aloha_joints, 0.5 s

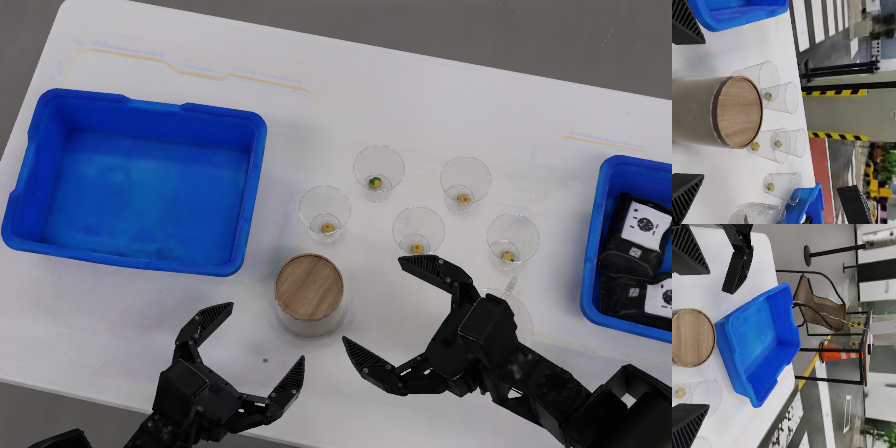R joints -26 -44 54 -113 -38 17 14, 415 55 199, 36 87 -34, 93 -38 0, 104. L joints 20 50 -32 -114 30 -6 17, 384 154 97, 86 -38 -34, -41 -91 0, 104. Camera 149 24 1138, 34 8 -94, 22 -98 0
[0.343, 0.870, -0.551, -1.992, 0.531, -0.096, 0.298, 1.00, -0.457, -0.776, 0.940, -1.980, -0.660, 0.303, 0.251, 1.00]

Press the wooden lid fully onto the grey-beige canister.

[0.407, 0.902, -0.508, -2.055, 0.536, -0.092, 0.310, 0.99, -0.445, -0.770, 0.928, -1.984, -0.656, 0.309, 0.256, 0.99]
